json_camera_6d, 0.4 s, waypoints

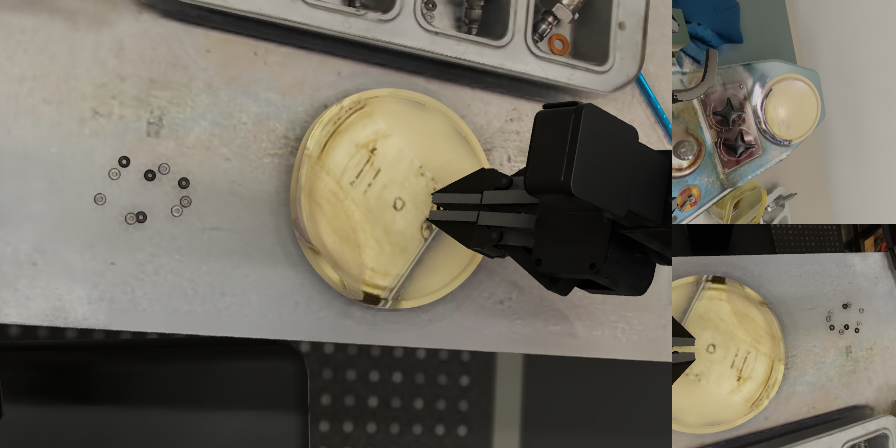R 77 -7 742, -73 -3 68, 20 -96 17, 5. L -348 -80 293, 8 -70 71, 86 41 30, 107. Camera 699, 36 -9 -93
{"right": {"position": [0.077, -0.007, 0.742], "rotation": [-0.656, -0.261, -0.708, 0.199, -0.965, 0.172], "gripper": 0.005}, "left": {"position": [-0.348, -0.080, 0.293], "rotation": [0.501, -0.588, -0.635, 0.861, 0.410, 0.300], "gripper": 0.107}}

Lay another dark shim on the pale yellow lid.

{"right": {"position": [0.058, -0.007, 0.737], "rotation": [-0.672, -0.199, -0.714, 0.137, -0.980, 0.144], "gripper": 0.001}, "left": {"position": [-0.348, -0.080, 0.293], "rotation": [0.501, -0.588, -0.635, 0.861, 0.410, 0.300], "gripper": 0.107}}
